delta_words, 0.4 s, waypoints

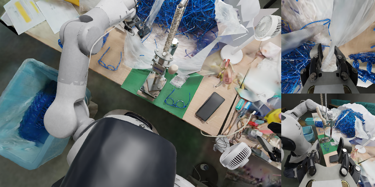R 390 482 -22, -64 8 76, 77 0 64, 59. L -42 835 567, 13 99 9, -77 16 -62, 37. Camera 921, 0 98 20, 100 0 0

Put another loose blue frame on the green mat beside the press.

R right 0 tipaway 0 open 1 L left 2 down 49 near 2 tipaway 0 close 1
